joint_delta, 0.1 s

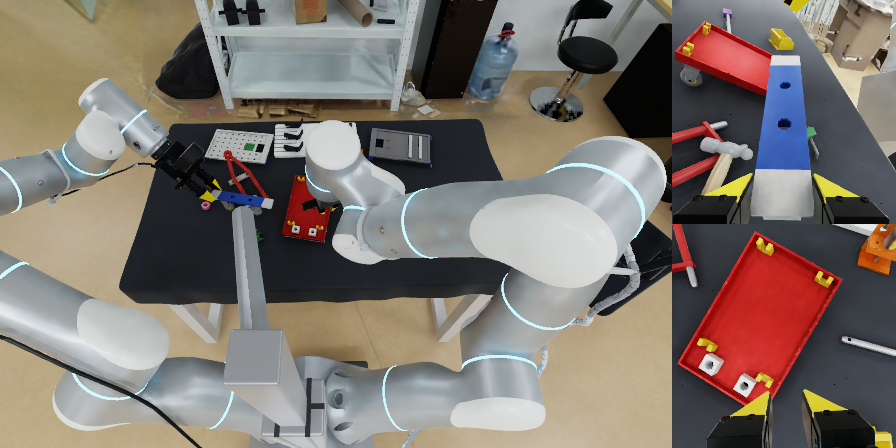R joints 81 -47 -40 137 -30 65 45, 466 -26 145, 30 5 -95, 40 -91 8, 19. L joints 34 -22 -18 101 13 16 97, 531 303 122, -29 -66 -70, -96 16 24, 36. Camera -115 -42 965, 55 -1 -84, 1 -100 2

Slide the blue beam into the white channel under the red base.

R508465502498531509577499 L504505500504500502503464
